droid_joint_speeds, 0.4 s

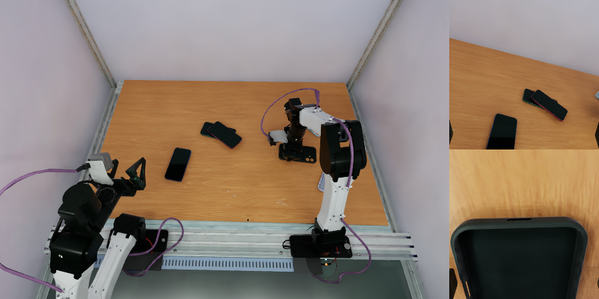R joints 9 117 82 -52 0 -73, 378 -239 19, 4 0 -100, 99 -11 4, 92. L joints -10 4 45 -51 1 -20, 139 280 307, 97 -19 -18, -12 -93 35, 92. Camera -197 4 928, 53 2 -85, 3 -100 0

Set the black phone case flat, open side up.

[0.00, 0.01, 0.02, -0.02, 0.00, 0.00, 0.00, 0.00, 0.00, 0.00, 0.00, 0.00, 0.00, 0.00]
